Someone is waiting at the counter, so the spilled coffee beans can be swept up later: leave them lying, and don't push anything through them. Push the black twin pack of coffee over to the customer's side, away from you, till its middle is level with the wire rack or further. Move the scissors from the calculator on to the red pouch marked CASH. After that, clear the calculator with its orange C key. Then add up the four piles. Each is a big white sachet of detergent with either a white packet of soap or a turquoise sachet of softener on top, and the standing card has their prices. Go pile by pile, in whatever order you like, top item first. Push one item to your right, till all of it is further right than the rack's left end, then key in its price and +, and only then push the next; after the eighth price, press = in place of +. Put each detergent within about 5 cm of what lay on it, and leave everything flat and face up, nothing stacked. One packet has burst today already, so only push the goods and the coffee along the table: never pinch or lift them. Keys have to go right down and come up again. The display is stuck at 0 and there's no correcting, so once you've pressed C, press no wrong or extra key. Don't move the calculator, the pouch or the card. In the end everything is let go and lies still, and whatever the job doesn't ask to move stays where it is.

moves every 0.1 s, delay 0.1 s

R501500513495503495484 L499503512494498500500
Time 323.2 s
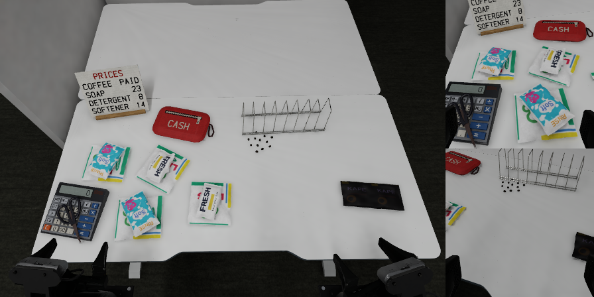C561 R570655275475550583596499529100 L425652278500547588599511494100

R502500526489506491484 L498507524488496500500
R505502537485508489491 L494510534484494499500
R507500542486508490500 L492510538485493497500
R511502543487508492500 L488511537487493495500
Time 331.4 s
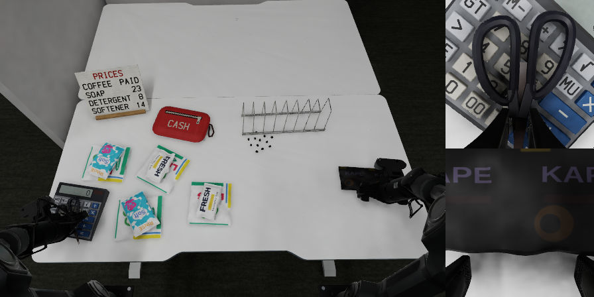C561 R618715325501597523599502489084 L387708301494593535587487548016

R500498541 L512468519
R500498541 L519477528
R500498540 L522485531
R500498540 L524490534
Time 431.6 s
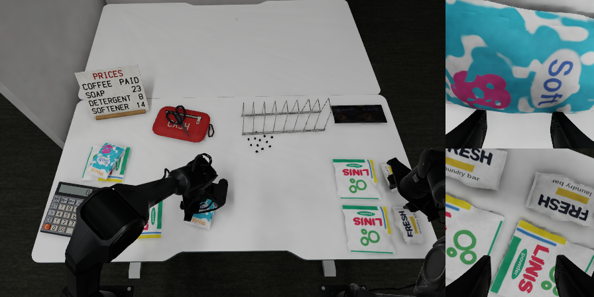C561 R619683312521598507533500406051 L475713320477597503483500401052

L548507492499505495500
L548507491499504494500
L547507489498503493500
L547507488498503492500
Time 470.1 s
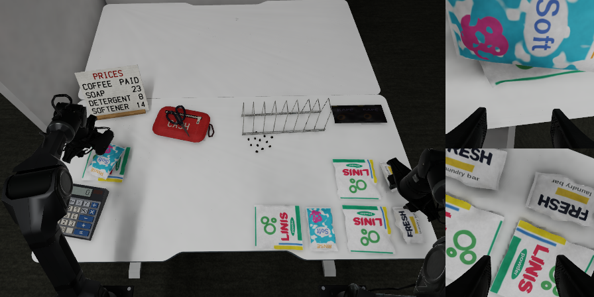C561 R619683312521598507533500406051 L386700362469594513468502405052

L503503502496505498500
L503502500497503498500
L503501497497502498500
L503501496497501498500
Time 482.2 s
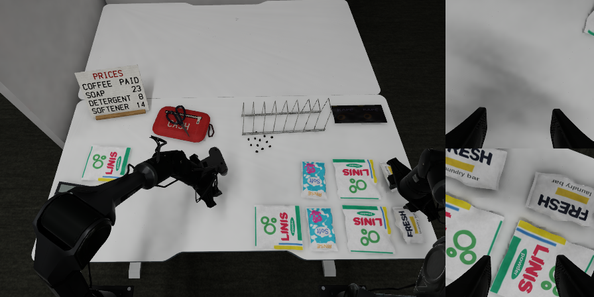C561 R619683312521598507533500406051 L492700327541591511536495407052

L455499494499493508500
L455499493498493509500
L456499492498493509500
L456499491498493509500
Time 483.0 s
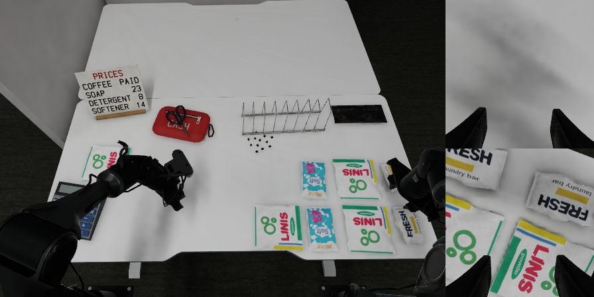C561 R619683312521598507533500406051 L464698324522596514552501414052

L455500490497493509500
L455500490497493509500
L455500490497493509500
L455500490497493509500
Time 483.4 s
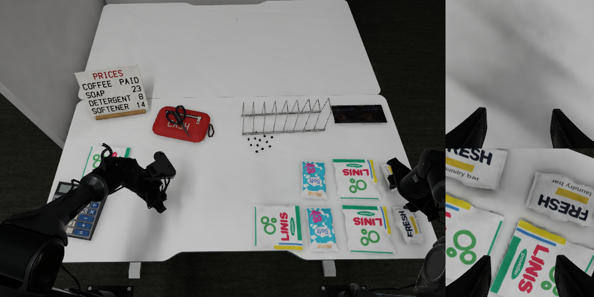C561 R619683312521598507533500406051 L450698322512598513559504419052

L455499490497493509500
L454499490497493509500
L454499490497493508500
L454500490497493508500
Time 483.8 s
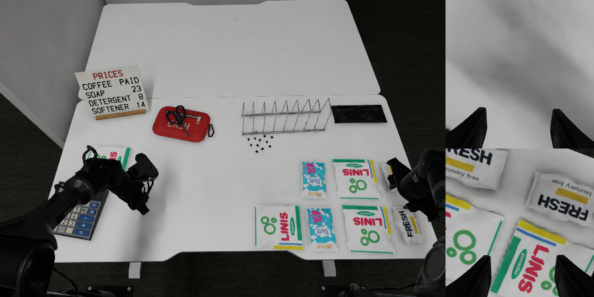C561 R619683312521598507533500406051 L435698320502599512565508424052

L455500490497493508500
L455500489497494509500
L455500489497493509500
L455501489497493509500
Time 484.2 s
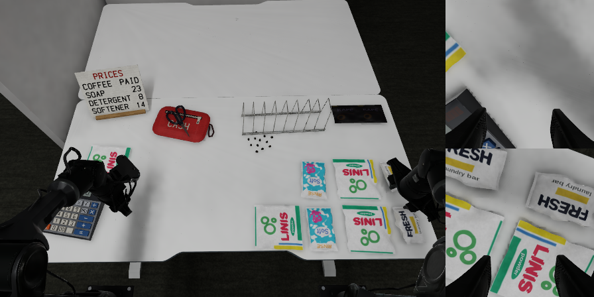C561 R619683312521598507533500406051 L421697317493599510570512430052

L455501489497493509500
L455502489497493509500
L455503489496493508500
L455504489496493508500
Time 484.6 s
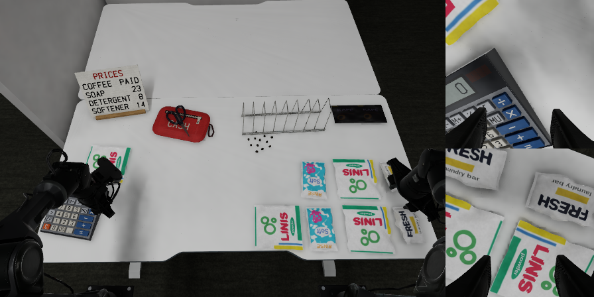C561 R619683312521598507533500406051 L407697315483598507574518436052

L455506489496493508500
L455507490496493509500
L455507492496494509500
L455507493497494508500
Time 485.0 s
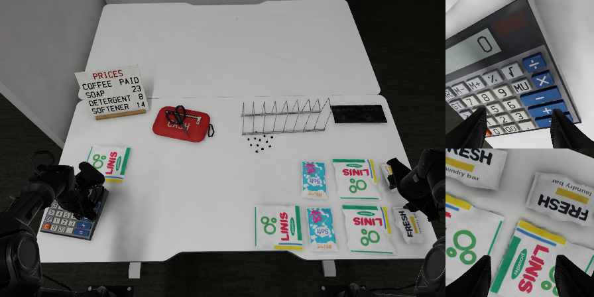C561 R619683312521598507533500406051 L393698311474597501578521441052

L455506495498494508500
L468505499499496506500
L471505500499496506500
L472505500499497505500
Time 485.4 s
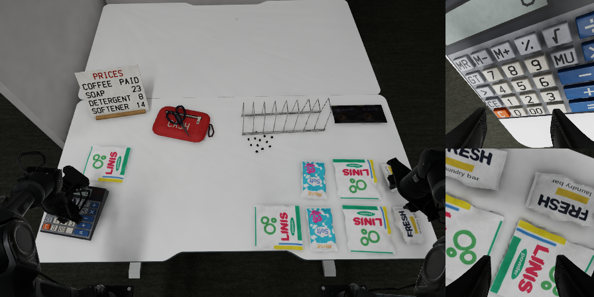C561 R619683312521598507533500406051 L381700308467594496580526446052

L471505499499496505500
L479504501500498504500
L482504502500499504500
L484504502500499503500
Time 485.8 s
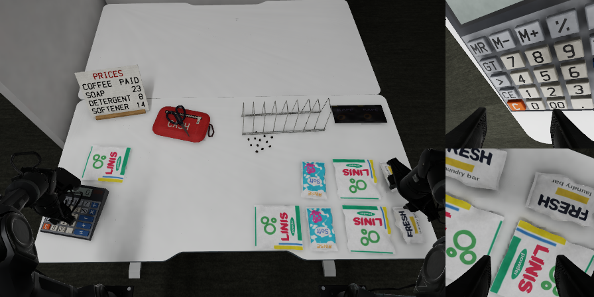C561 R619683312521598507533500406051 L374701307463593493581529449052

L484504502500499503500
L485503502500499503500
L486503502
L487503502500499502500
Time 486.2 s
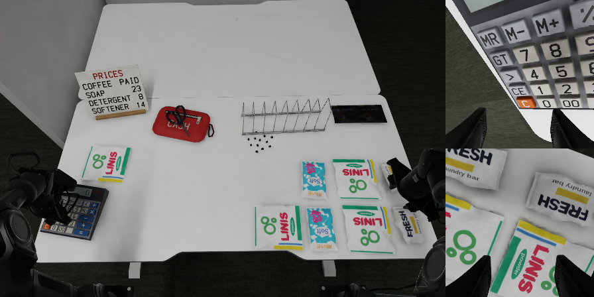C561 R619683312521598507533500406051 L370701306461592492581531451052

L487504502500499502500
L488504503
L490503503
L493502504
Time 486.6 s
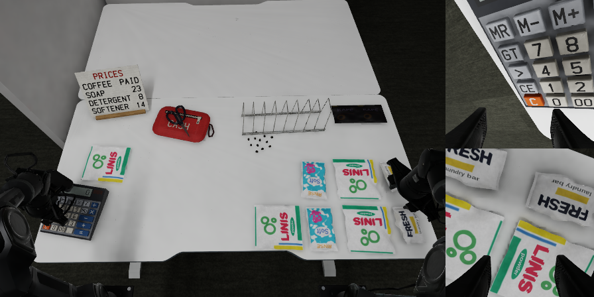C561 R619683312521598507533500406051 L367702306459591491582532452052

L495502504
L496503504
L496503504
L496503504
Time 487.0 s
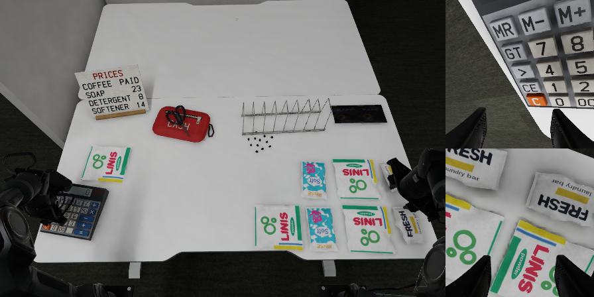C561 R619683312521598507533500406051 L366702306459591491582532452052

L497502503
L498501502
hold
hold
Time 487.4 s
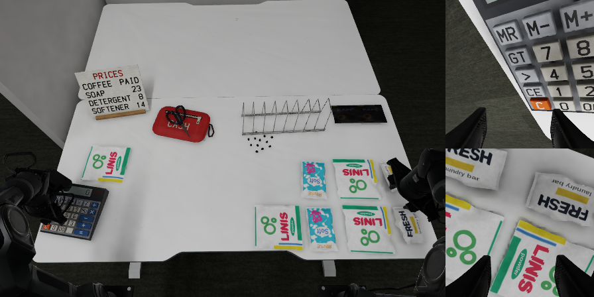C561 R619683312521598507533500406051 L366702307459591492581532452052

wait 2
L500507500
L500515499
L500520499
L501522497
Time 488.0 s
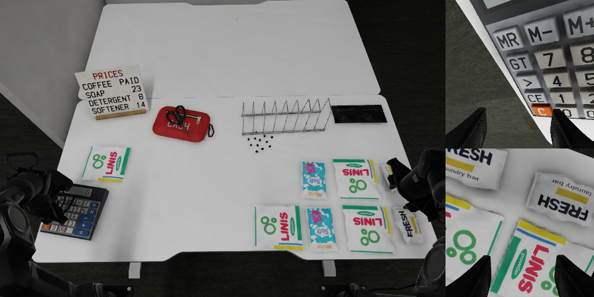C561 R619683312521598507533500406051 L365705308458591492581533451052

L503519496
L504517497
L505511496
L506508496
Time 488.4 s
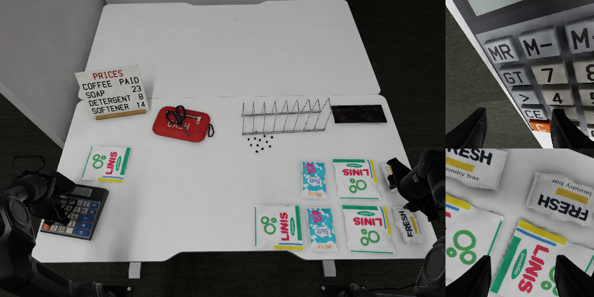C561 R619683312521598507533500406051 L364708308457590493581534452052

L506494496
L505481496
L507480507
L507482519
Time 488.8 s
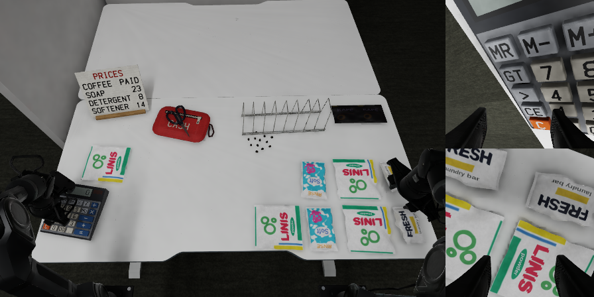C561 R619683312521598507533500406051 L365707308458591493580533451052

L506494515
L507505507
L506515498
L505519497
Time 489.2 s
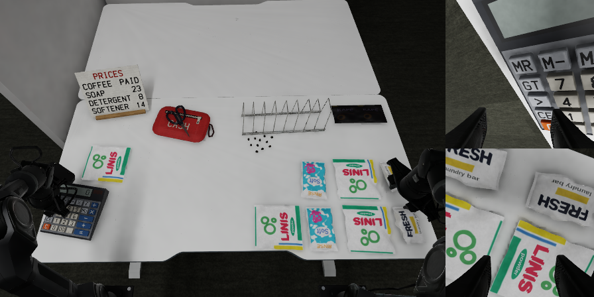C561 R619683312521598507533500406051 L365704313458591493581534451052

L505519498
L506517499
L507511498
L507508498
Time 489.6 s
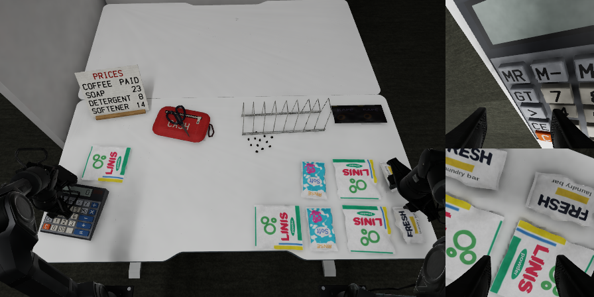C561 R619683312521598507533500406051 L365708313457590492581534452052

L506494498
L505480498
L515482493
L525486490
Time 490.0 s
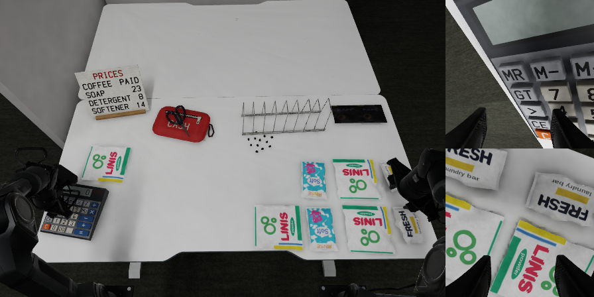C561 R619683312521598507533500406051 L366706313458590493581533451052

L533494485
L536499482
L536500481
L535499482
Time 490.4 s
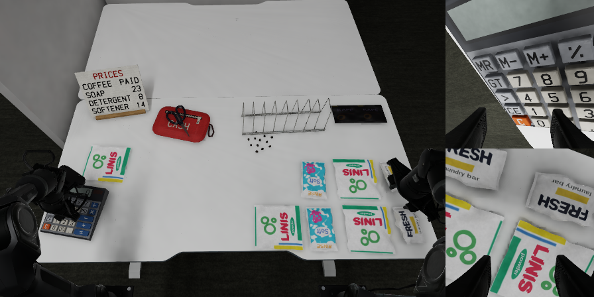C561 R619683312521598507533500406051 L375704310459591493581533451052

L534498482
L533498482
L522502486
L512507490
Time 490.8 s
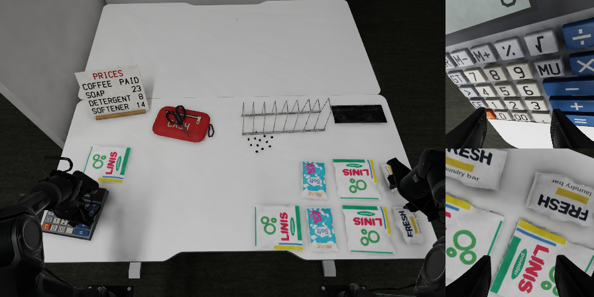C561 R619683312521598507533500406051 L385705306459591494581533451052

L504512493
L502516495
L504518496
L505517496
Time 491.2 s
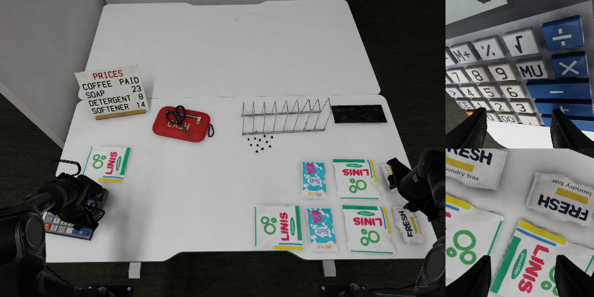C561 R619683312521598507533500406051 L386707304458590492581534452052

L505511497
L505507496
L504494496
L503480495
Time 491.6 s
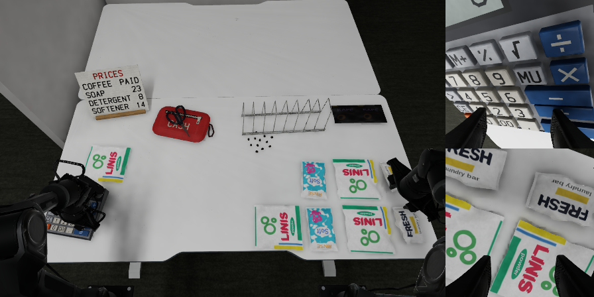C561 R619683312521598507533500406051 L386708304457590493580535452052

L503475495
L502474496
L498482507497505499500
L495488518495511498500
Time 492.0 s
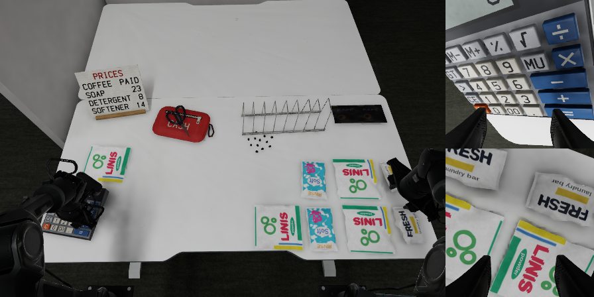C561 R619683312521598507533500406051 L387703305458591494580534450052

L492491528494517497500
L492496529492520496500
L492498528491520496500
L493499528491520496500
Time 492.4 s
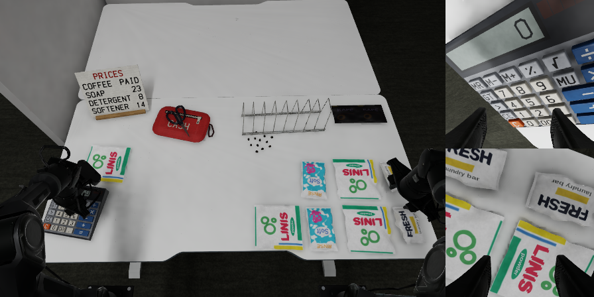C561 R619683312521598507533500406051 L384699316459591498569530434052

L493500528491520496500
L494501529492520496500
L494502529492520496500
L495503529491520495500
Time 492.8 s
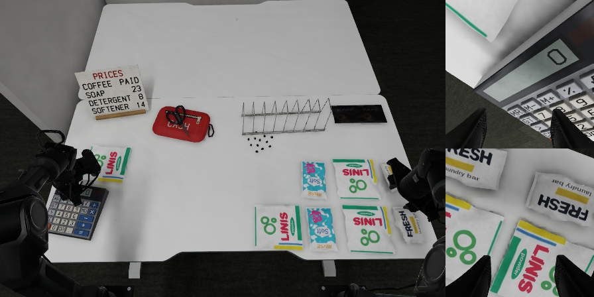C561 R619683312521598507533500406051 L381699327461592501552523418052

L495504529491521495500
L496504529491521495500
L496505529492521495500
L497506529492520495500
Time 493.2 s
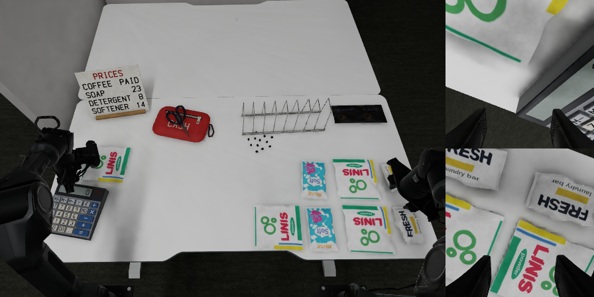C561 R619683312521598507533500406051 L378700339465594503531515406052

L499505517494513496500
L500505515494512496500
L500505514494511497500
L500505516494512497500
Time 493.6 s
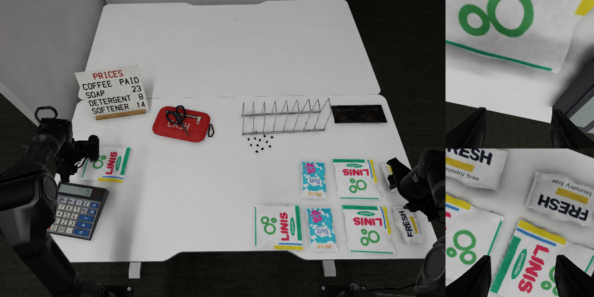C561 R619683312521598507533500406051 L377702348468595504514509401052

L502504509495508497500
L503503506495507497500
L503503505496506497500
L503503506496506497500
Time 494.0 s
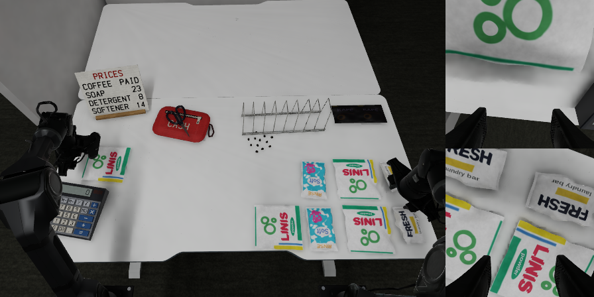C561 R619683312521598507533500406051 L376703353469595504504505400052

L503503505496505497500
L503502504496505497500
L502502504497505497500
L502502504497505497500
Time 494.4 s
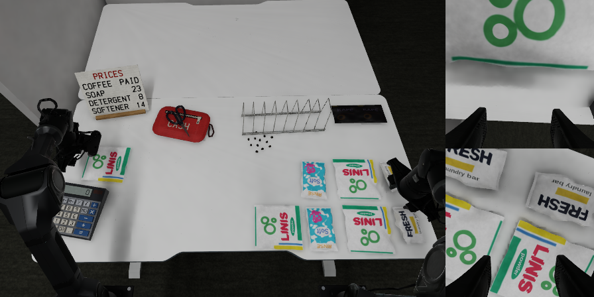C561 R619683312521598507533500406051 L376704356470595504497503400052

L503502501497503497500
L504501499497501498500
L504501496498500498500
L504500496
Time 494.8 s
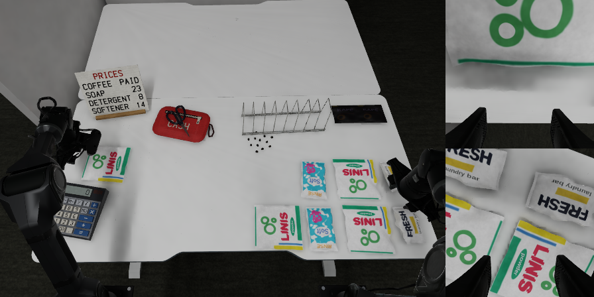C561 R619683312521598507533500406051 L375705358471596504493502400052

L505500496
L505500496
L504500496
L503500497
L502500498
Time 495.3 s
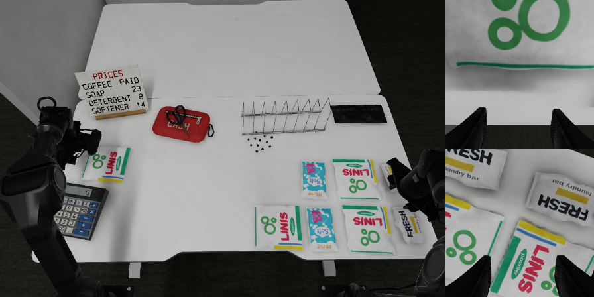C561 R619683312521598507533500406051 L376705357472596503493501400052

L501499499
L501499499
hold
hold
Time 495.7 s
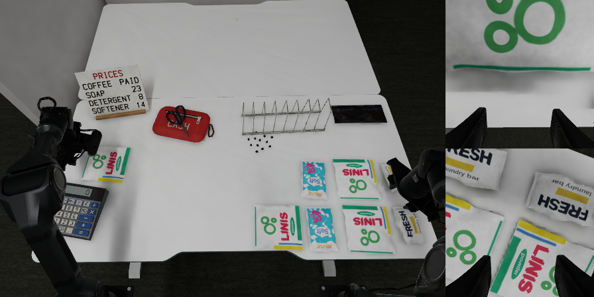C561 R619683312521598507533500406051 L376705356473596502493500400052

L500498501
L500498501
L500498501
hold
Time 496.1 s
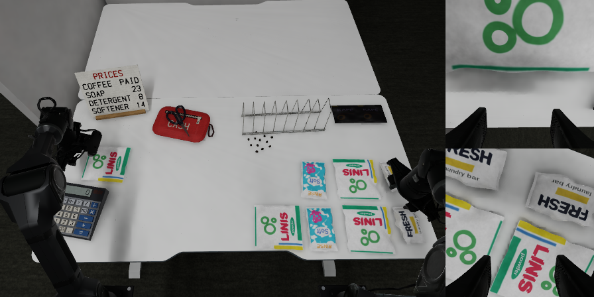C561 R619683312521598507533500406051 L376705356473596502493500400052

hold
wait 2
L501513500
L502525500
L501530500
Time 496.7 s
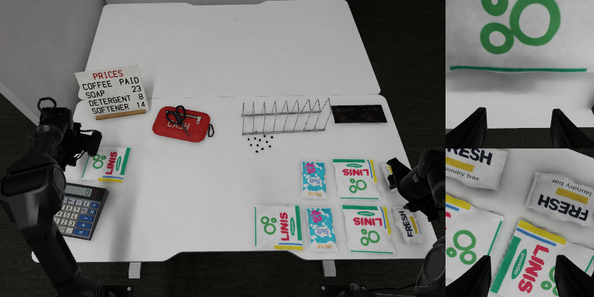C561 R619683312521598507533500406051 L376706356473596501494500400052

L499531502
L498524501
L498517501
L503510501
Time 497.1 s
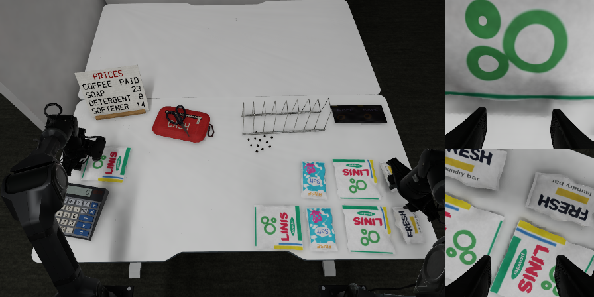C561 R619683312521598507533500406051 L377713355474597502494500400052

L509508501
L514507501
L516505502
L519503502
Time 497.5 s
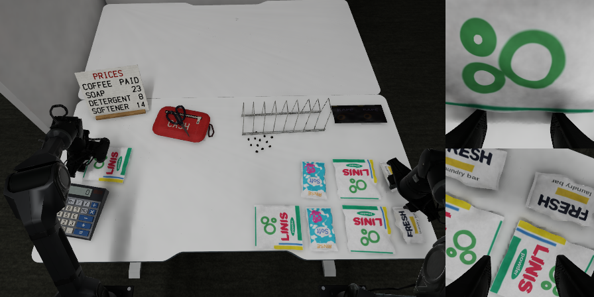C561 R619683312521598507533500406051 L380715355474597501494499400052

L522502503500502501500
L527501503500504501500
L531501502500505501500
L534502502501505501500
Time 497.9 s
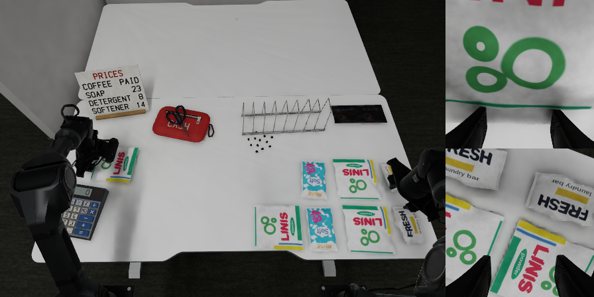C561 R619683312521598507533500406051 L388715355474597501492499400052

L535502502501504501500
L535502502501504501500
L536501501501504501500
L537501500501504501500
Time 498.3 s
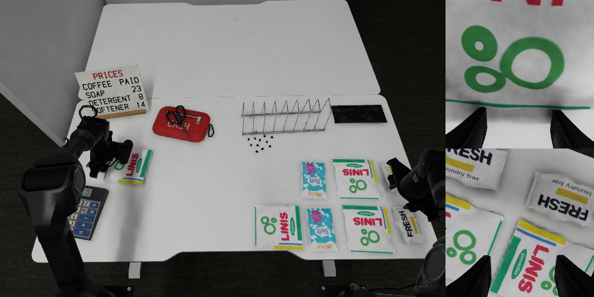C561 R619683312521598507533500406051 L399715354474596502488499401052

L538501500501503501500
L539502499501503500500
L539501499
L540501498501502501500
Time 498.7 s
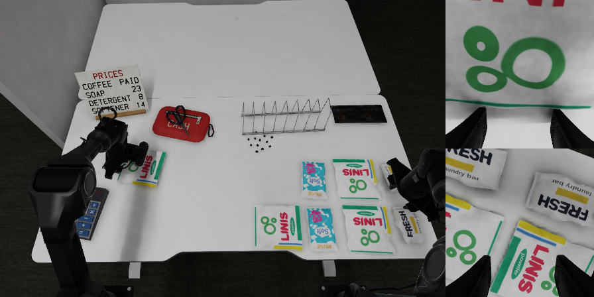C561 R619683312521598507533500406051 L412715353474596503484499401052

L542501497
L543501496
L542500495501501501500
L541501493
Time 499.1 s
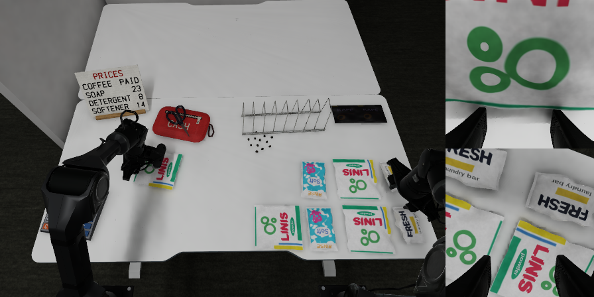C561 R619683312521598507533500406051 L426715352474596505483501402052

L541501492
L542500491
L542500492499499500500
L543500493499498498500
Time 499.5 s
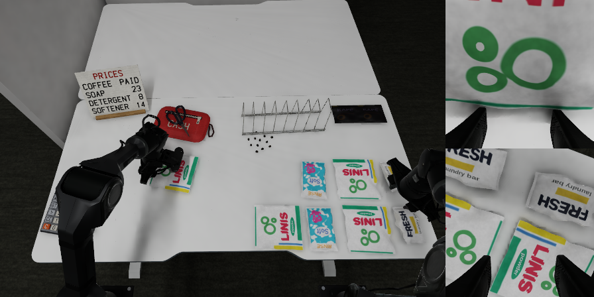C561 R619683312521598507533500406051 L440715349473596506481501402052

L543501494499497497500
L544504492499496496500
L544506491498496495500
L546507490498496494500
